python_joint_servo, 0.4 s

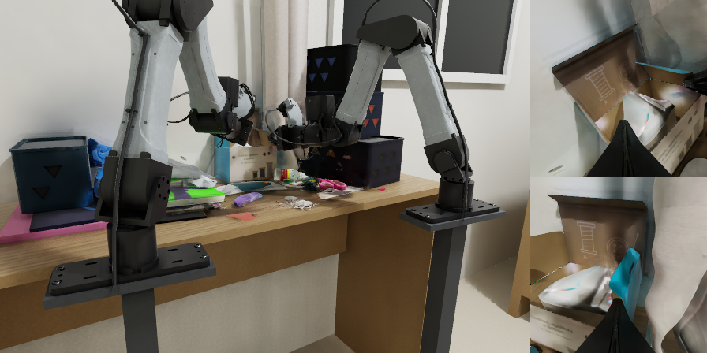R joints 27 113 41 64 5 -1, 451 -103 124, 93 36 -13, 36 -93 3, 0. L joints -37 112 54 46 -11 19, 445 12 151, 88 -44 -19, -48 -81 -35, 0. Camera -485 322 251, 89 -38 -23, -40 -92 0
right.servo_j([0.463, 1.974, 0.721, 1.123, 0.092, -0.020])
right.gripper.move(0.000)
left.servo_j([-0.651, 1.947, 0.946, 0.802, -0.185, 0.324])
left.gripper.move(0.000)

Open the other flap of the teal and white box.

right.servo_j([0.480, 1.975, 0.702, 1.120, 0.100, -0.004])
left.servo_j([-0.641, 1.947, 0.922, 0.810, -0.179, 0.310])
